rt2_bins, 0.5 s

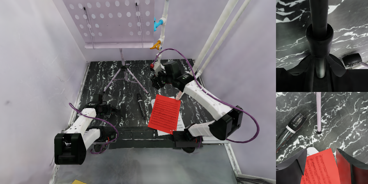R 320 -78 230, 51 58 -63, 79 -61 8, 50. L 188 227 41, 29 -25 -92, 95 0 30, 16. Camera -121 27 853, 51 2 -86, 0 -100 -2

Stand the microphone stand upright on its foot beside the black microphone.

0 128 128 128 128 128 128 107 132 122 173 178 103 99 255
